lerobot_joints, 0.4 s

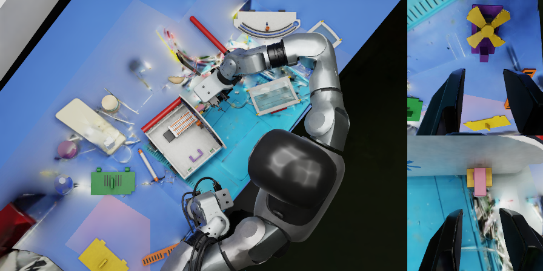R joints -67 -65 61 -7 44 38 39, 286 -114 69, 15 47 -87, 95 -32 -1, 32. L joints -66 72 -100 -59 51 66 -86, 155 173 55, 12 21 -97, -81 58 3, 35. Camera 130 154 1206, 10 -15 -98, -84 -55 0
{"right_j1.pos": -66.6, "right_j2.pos": -65.4, "right_j3.pos": 61.1, "right_j4.pos": -7.3, "right_j5.pos": 44.2, "right_j6.pos": 38.5, "right_j7.pos": 39.2, "right_grip.pos": 39, "left_j1.pos": -65.8, "left_j2.pos": 72.2, "left_j3.pos": -100.1, "left_j4.pos": -58.7, "left_j5.pos": 51.2, "left_j6.pos": 66.3, "left_j7.pos": -85.7, "left_grip.pos": 42}

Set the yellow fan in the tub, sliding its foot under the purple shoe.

{"right_j1.pos": -66.6, "right_j2.pos": -65.4, "right_j3.pos": 61.1, "right_j4.pos": -7.3, "right_j5.pos": 44.2, "right_j6.pos": 38.5, "right_j7.pos": 39.2, "right_grip.pos": 40, "left_j1.pos": -62.1, "left_j2.pos": 74.4, "left_j3.pos": -98.7, "left_j4.pos": -56.6, "left_j5.pos": 47.3, "left_j6.pos": 62.8, "left_j7.pos": -77.7, "left_grip.pos": 43}
